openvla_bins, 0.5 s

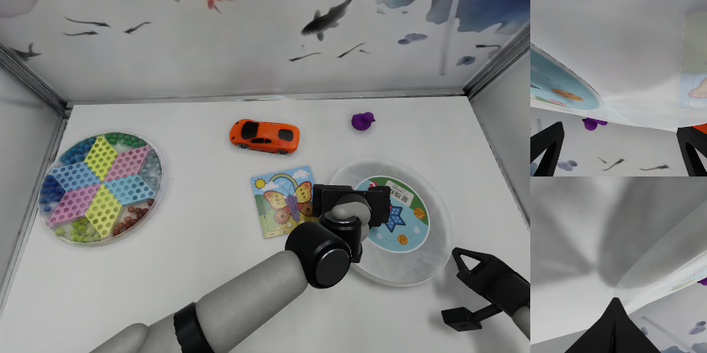R 391 155 493, -6 -33 94, -80 -55 -25, 0. L 172 33 515, 20 -27 94, -98 -2 21, 90. Camera 551, 1 -39 -92

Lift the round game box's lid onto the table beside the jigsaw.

146 132 141 128 128 128 0 146 133 141 128 128 128 253
